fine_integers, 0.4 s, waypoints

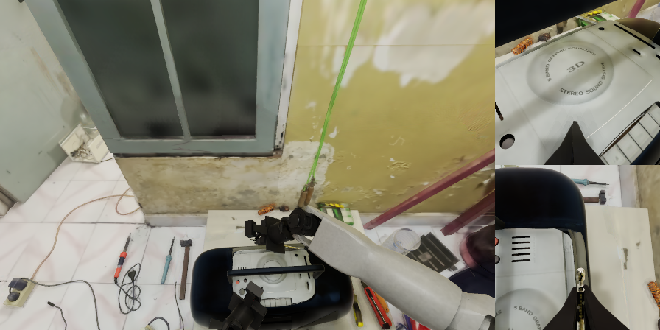R 485 34 281, 11 57 -82, 99 -1 13, 6. L 355 29 213, 72 -50 -48, -57 -82 1, 0. Base. Camera 156 61 1035, 65 1 -76, 0 -100 -1
48463,3448,28052,-18900,-19529,-7275,562,35524,2891,21295,23550,-7250,13967,0,0,0,0

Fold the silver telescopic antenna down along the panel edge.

48288,5204,23807,-20411,-21610,-4971,204,35527,2910,21299,23556,-7245,13973,0,0,0,-1
